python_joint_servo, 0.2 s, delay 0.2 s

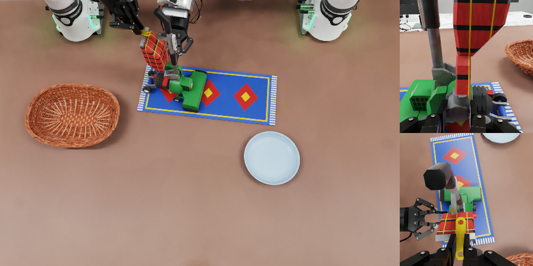R joints -64 59 127 -138 -46 111 10, 288 -171 366, 8 32 -95, 97 -25 0, 14. L joints -69 39 -24 -110 95 105 -143, 222 -103 111, 90 -19 -40, -21 -98 -1, 31. Camera 844 27 1039, -33 -2 -94, -2 100 -2
right.servo_j([-1.117, 1.022, 2.211, -2.410, -0.797, 1.936, 0.172])
right.gripper.move(0.014)
left.servo_j([-1.203, 0.679, -0.411, -1.916, 1.663, 1.831, -2.498])
left.gripper.move(0.031)

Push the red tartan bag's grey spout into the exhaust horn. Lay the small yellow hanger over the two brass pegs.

right.servo_j([-1.052, 1.022, 2.173, -2.383, -0.801, 1.947, 0.089])
right.gripper.move(0.000)
left.gripper.move(0.000)
